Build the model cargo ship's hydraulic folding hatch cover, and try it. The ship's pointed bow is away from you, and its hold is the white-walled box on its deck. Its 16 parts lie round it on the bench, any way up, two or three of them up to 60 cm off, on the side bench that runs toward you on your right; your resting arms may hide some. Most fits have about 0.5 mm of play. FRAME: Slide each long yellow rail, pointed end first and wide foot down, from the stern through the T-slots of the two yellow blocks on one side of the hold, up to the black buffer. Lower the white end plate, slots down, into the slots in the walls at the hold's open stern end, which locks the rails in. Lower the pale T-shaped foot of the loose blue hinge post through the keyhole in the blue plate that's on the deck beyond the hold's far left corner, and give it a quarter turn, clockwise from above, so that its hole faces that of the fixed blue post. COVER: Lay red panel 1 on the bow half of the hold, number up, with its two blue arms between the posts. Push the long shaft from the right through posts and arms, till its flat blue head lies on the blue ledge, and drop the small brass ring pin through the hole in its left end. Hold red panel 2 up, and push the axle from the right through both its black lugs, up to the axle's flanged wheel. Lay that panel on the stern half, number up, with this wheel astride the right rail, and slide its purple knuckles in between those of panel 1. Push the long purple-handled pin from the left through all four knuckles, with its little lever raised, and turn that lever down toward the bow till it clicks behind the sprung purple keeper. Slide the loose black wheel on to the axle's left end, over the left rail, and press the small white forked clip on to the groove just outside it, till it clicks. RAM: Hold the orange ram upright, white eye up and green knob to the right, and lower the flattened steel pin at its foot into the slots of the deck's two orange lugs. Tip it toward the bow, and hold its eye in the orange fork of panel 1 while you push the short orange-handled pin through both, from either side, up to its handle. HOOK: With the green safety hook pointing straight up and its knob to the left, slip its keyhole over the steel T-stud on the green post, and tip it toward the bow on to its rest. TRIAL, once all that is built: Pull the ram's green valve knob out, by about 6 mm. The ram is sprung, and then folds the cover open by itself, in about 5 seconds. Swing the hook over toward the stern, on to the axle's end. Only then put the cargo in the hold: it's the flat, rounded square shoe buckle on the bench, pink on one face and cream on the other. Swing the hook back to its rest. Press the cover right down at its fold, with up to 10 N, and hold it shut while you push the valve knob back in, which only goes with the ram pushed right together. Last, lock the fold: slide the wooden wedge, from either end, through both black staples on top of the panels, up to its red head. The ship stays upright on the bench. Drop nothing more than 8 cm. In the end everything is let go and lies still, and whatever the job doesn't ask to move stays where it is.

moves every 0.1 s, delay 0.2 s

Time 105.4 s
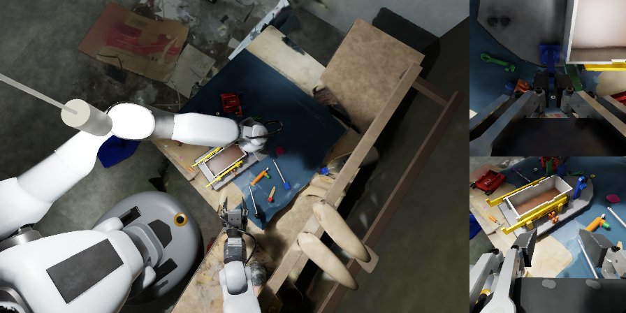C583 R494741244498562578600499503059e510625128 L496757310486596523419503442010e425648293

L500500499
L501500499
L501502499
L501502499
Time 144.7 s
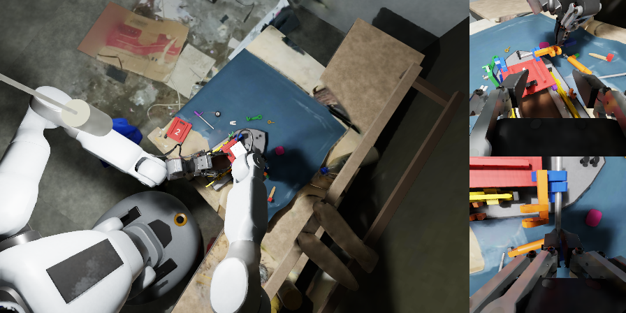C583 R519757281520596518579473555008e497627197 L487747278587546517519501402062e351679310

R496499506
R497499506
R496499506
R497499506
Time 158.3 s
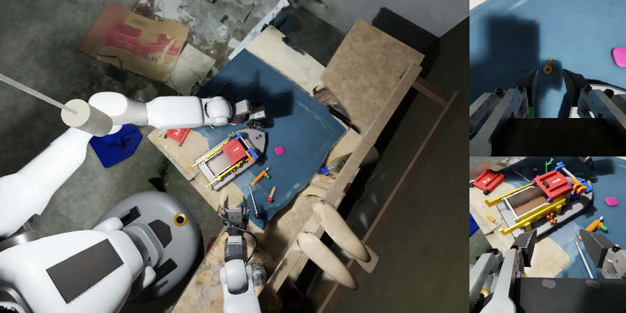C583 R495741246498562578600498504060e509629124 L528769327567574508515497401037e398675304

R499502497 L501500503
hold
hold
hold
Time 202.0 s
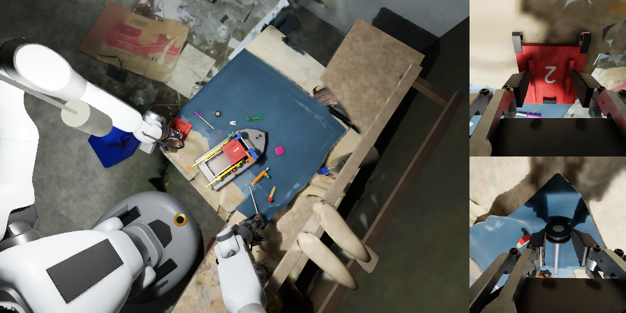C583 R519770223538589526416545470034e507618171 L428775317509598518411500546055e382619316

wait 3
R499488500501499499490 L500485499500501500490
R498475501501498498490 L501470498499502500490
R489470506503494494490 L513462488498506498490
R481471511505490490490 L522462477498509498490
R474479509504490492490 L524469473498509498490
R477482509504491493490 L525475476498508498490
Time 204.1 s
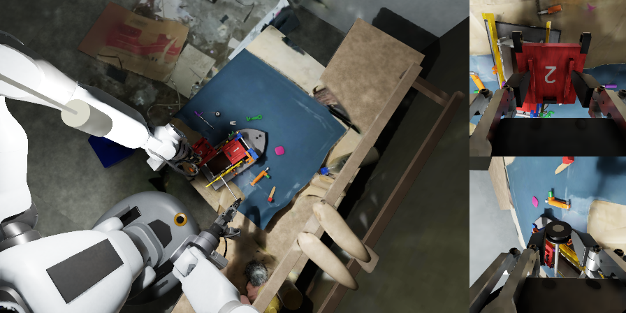C583 R497741240551561561457579457034e505618178 L460743285519598503434510575055e390600306

R497499501 L508499496500502499490
L509502494499503499490
L509504492499504499490
L507503495
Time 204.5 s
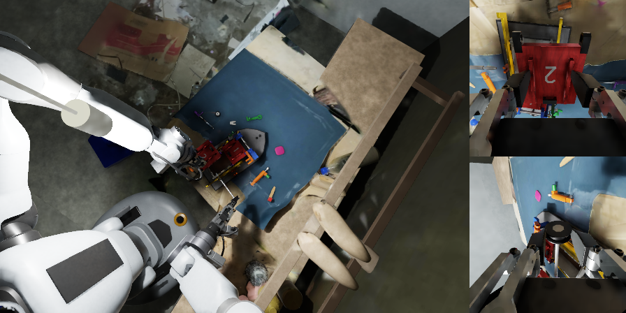C583 R495741241550560563459580456034e505619179 L464742282520598502437512577055e393600305

Re502503496 L507502495499502500490
Re502504496 L507502495
L507502495500502499490
L507502495
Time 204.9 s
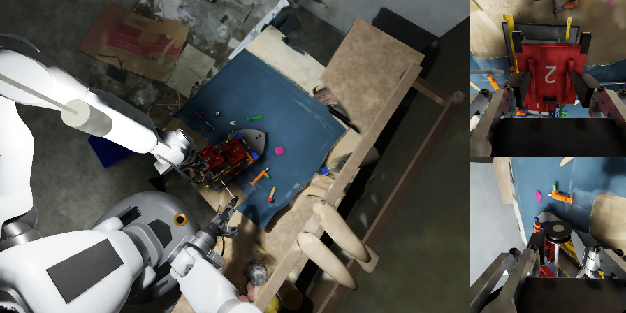C583 R495741241550560563459580456034e505620178 L466744280520598500439512579055e395601304

L505501497e500505502
L503499499e498503503
hold
hold
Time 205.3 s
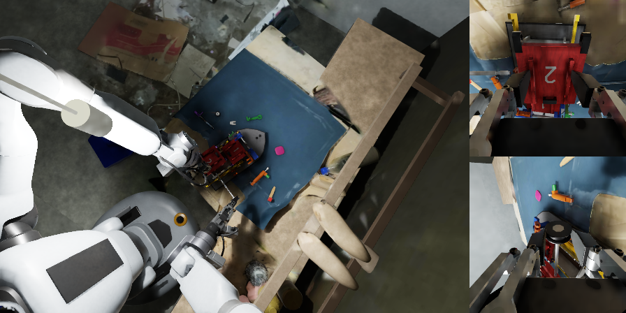C583 R495741241550560563459580456034e506620178 L468745278521598500441512579055e397602304

hold
R493500496
R486500493501501500490
R488501494
R489502495
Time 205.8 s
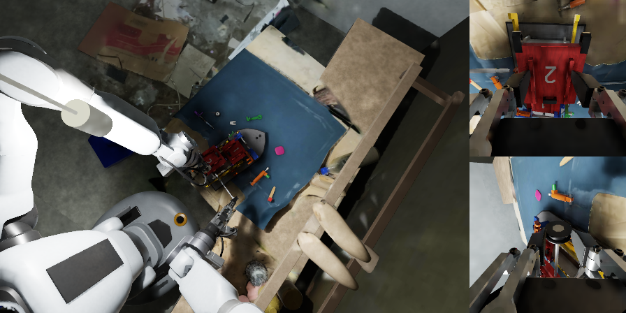C583 R492741240550559563459581457034e506621178 L468745278521598500441512579055e397603305

R491500495
R489501494
R493500497
R494500497
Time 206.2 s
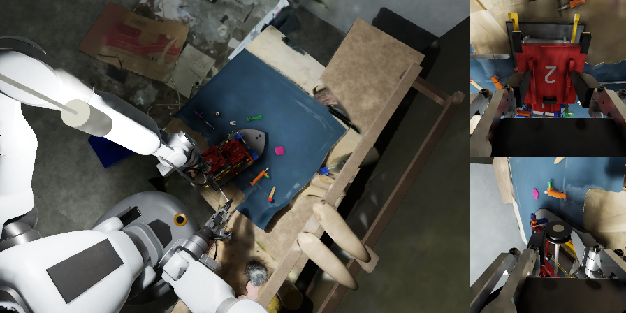C583 R488741238550559563459581457034e506625178 L468744278521598500441512579055e396603305

R494499497
R493501496
R493500497501500500490
R493500497
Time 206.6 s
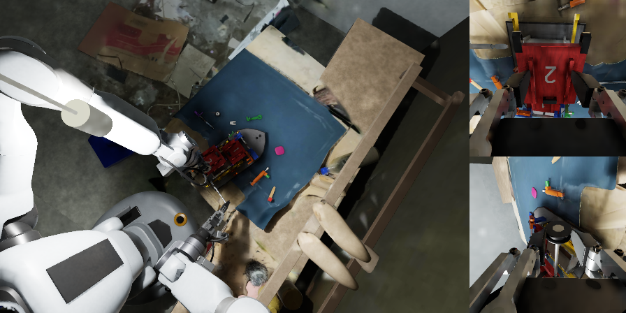C583 R486741236550559563459580457034e506627179 L468744279521598500441512579055e396603305

R495501498
R498500499
hold
hold
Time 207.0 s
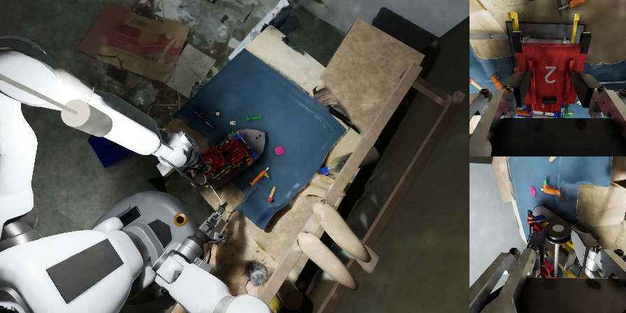C583 R484741235550559563459581458034e507629179 L468744279521598500441512579055e396603305

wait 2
R499500501
R499500502
R498501503
R498501503
R499501504
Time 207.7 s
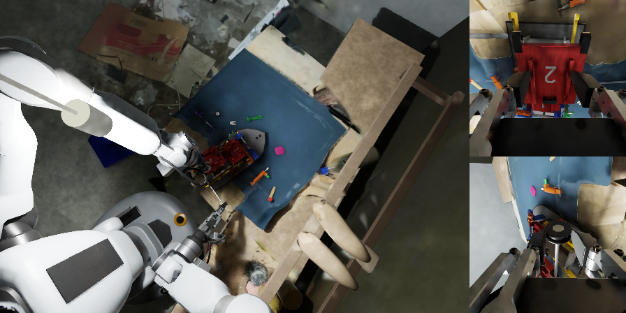C583 R484741236550559563459581458034e506629179 L468744279521598500441512579055e396603305

R499500504
R499501503
R499501503
R498501504
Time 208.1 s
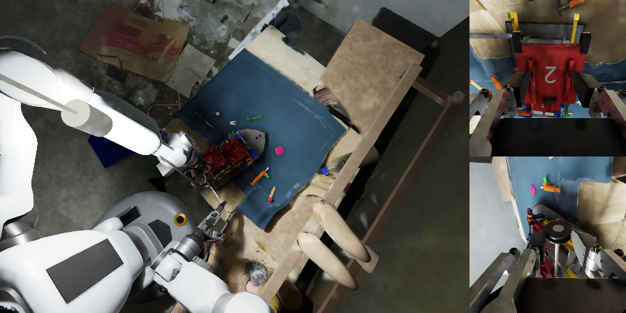C583 R483741237550559563459581458034e506630180 L468744279521598500441512580055e396603305

R498500504
R498500503
R498499503
R499499503
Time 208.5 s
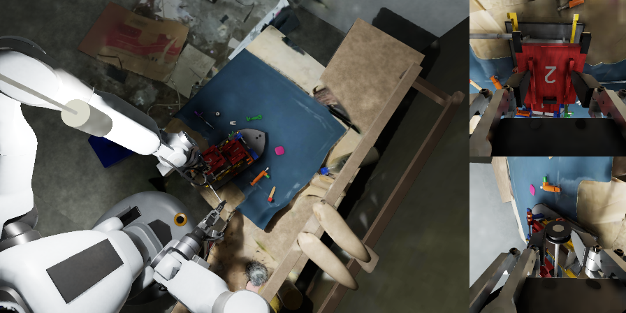C583 R483742237551559563459581458034e506631181 L468744279521598500441512580055e396603305

R499499502
R499499502
R499499502
R499499502
R499499502
R500500500
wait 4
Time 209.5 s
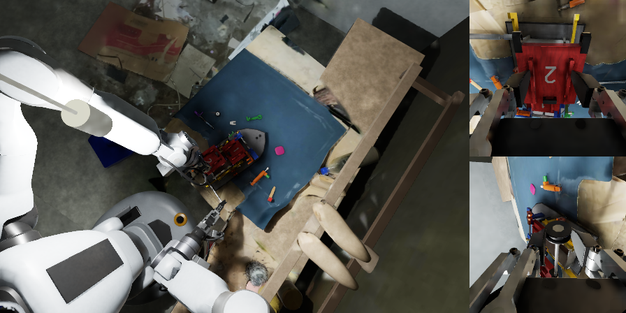C583 R483742237550559563459581458034e506631180 L468744279521598500441512580055e396603305

R501501498
R503501497
R504502496
R505502495
R504502495
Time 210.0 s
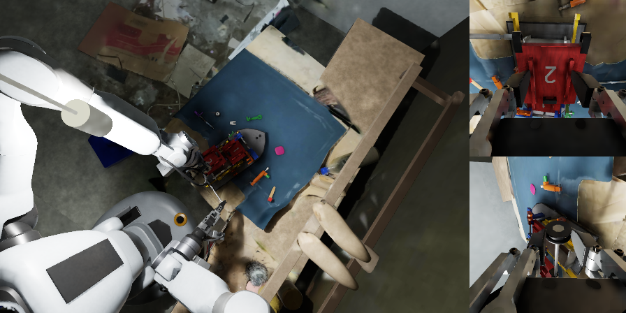C583 R483742237550558564459581458034e506631180 L468744278521598500441513580055e396603305

R503502497
R502501498
R502501498
R502501498
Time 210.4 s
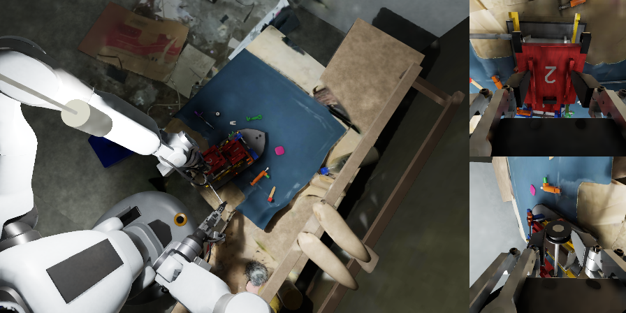C583 R484742236550558564459581458034e506630179 L468744278521598500441513580055e396603305

R502501498
R502501498
R501501498
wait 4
R500501499500500501490
hold
hold
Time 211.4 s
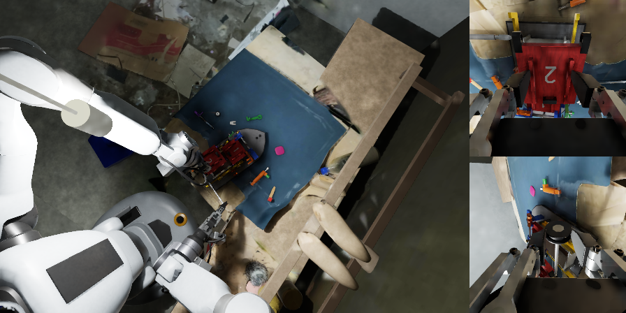C583 R484743236550559564458581458034e506630179 L468744279521598500441513580055e396603305

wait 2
R499499501
R498500502
R498500503
R498500503
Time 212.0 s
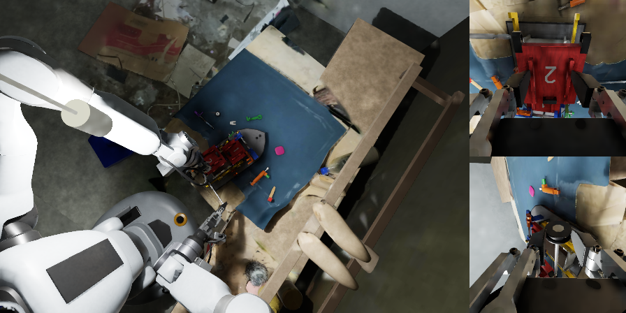C583 R484743236550559563458580458034e506630179 L468744279521598500441513580055e396603305

R498500503
R498500503
R499500504
R499500504
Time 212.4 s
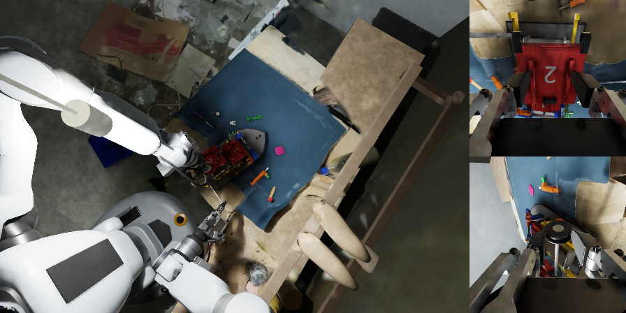C583 R483743236550559563458580458034e506630180 L468744279521598500441513580055e396603305

R498500504
R498500503
R499500502
hold
